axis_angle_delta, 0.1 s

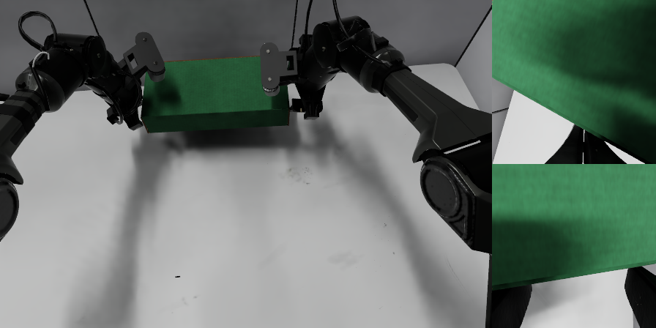R 521 -152 128, 42 17 -89, 91 -6 42, 66. L 540 144 108, 40 -15 -90, -88 -33 -34, 0. Camera 12 -8 677, 54 -6 -84, -10 -99 0

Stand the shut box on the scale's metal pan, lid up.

right position: 3.7 4.0 1.6; rotation: 0.38 -0.75 0.54 6.6; gripper: 6.6
left position: 3.5 -4.4 2.3; rotation: -0.52 -0.80 -0.29 6.9
